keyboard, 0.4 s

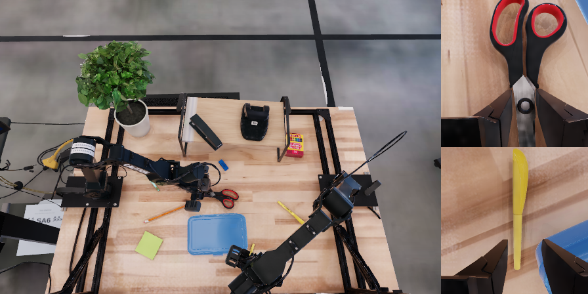R 110 990 33, -8 99 12, -92 -11 37, 26. L -35 1025 280, 62 77 -11, -17 0 -98, 18. Camera 1051, 1 91 42, 100 -1 0

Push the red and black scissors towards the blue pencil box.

R> a1 f6 s2 l1 L> d2 f5 s3 e1 x15
